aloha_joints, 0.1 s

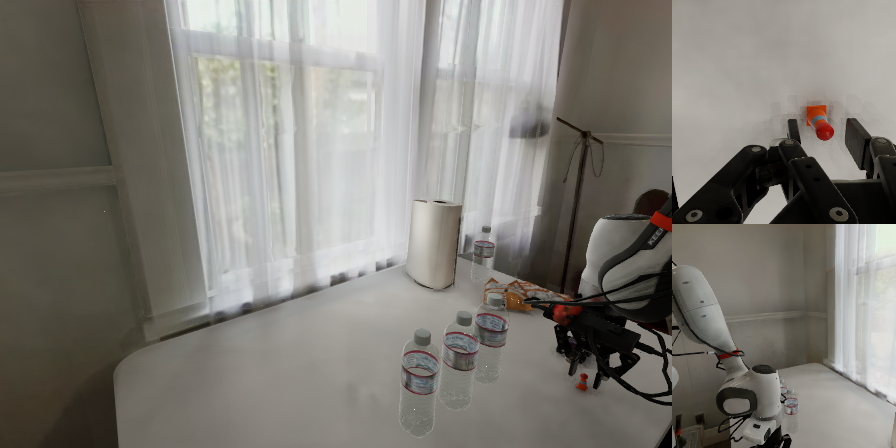R joints -19 0 0 -165 -2 164 75, 335 -110 27, 1 0 -100, 100 -4 1, 39. Camera 176 628 536, 78 -55 -29, -58 -82 -1
[-0.333, -0.007, 0.006, -2.877, -0.033, 2.867, 1.311, 0.45]

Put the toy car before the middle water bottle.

[-0.350, -0.113, -0.013, -2.845, -0.027, 2.728, 1.267, 0.91]
